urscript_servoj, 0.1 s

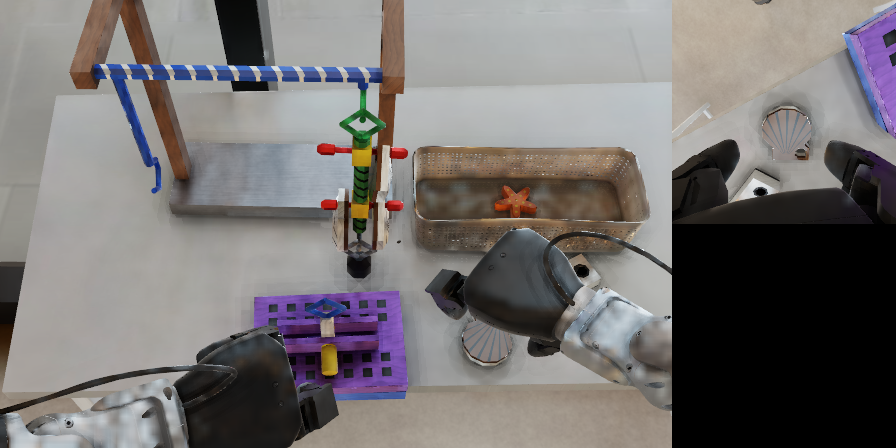R joints -74 -61 112 -1 -12 3 -30, 311 -115 58, 4 -1 -100, 42 91 1, 62, tips -25 61 126, -24 133 118, -53 60 57. L joints -56 78 -100 -41 61 18 14, 225 90 82, 50 3 -86, 5 -100 0, 57, tips 6 48 129, 6 115 134, 42 40 58. Camera -3 -1 702, 55 5 -83, 6 -100 -2
servoj([-1.2941, -1.0728, 1.9596, -0.0163, -0.2138, 0.0561, -0.5154]) # right
rq_move(88) # right
set_thumb([-0.025, 0.061, 0.126]) # right
set_index([-0.024, 0.133, 0.118]) # right
set_middle([-0.053, 0.060, 0.057]) # right
servoj([-0.9854, 1.3668, -1.7423, -0.7081, 1.0669, 0.3210, 0.2478]) # left
rq_move(100) # left
set_thumb([0.006, 0.048, 0.129]) # left
set_index([0.006, 0.115, 0.134]) # left
set_middle([0.042, 0.040, 0.058]) # left

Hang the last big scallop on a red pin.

servoj([-1.2845, -1.0354, 1.9516, 0.0337, -0.1817, 0.0482, -0.5000]) # right
rq_move(72) # right
set_thumb([-0.025, 0.062, 0.126]) # right
set_index([-0.023, 0.133, 0.118]) # right
set_middle([-0.053, 0.060, 0.056]) # right
servoj([-0.9853, 1.3678, -1.7423, -0.7081, 1.0669, 0.3210, 0.2492]) # left
rq_move(81) # left
set_thumb([0.005, 0.049, 0.129]) # left
set_index([0.006, 0.114, 0.134]) # left
